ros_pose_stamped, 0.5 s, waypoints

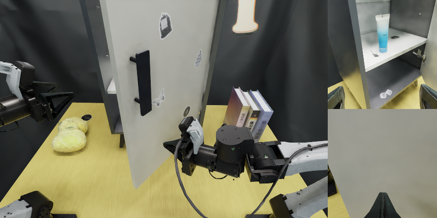R 96 -17 312, 48 86 -19, 87 -49 1, 0. L 172 276 443, 79 -61 -8, -61 -79 0, 74. Camera -248 1 713, 79 -1 -62, 0 -100 1
right_pose: {position: {x: 0.0959, y: -0.0169, z: 0.3124}, orientation: {x: -0.664, y: -0.395, z: -0.550, w: 0.317}}
right_gripper: {position: 0.0000}
left_pose: {position: {x: 0.1720, y: 0.2755, z: 0.4430}, orientation: {x: 0.696, y: -0.236, z: 0.641, w: 0.219}}
left_gripper: {position: 0.0741}

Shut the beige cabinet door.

right_pose: {position: {x: 0.1243, y: 0.0153, z: 0.3102}, orientation: {x: -0.671, y: -0.389, z: -0.552, w: 0.307}}
left_pose: {position: {x: 0.1719, y: 0.2755, z: 0.4433}, orientation: {x: 0.697, y: -0.236, z: 0.641, w: 0.218}}
left_gripper: {position: 0.0740}
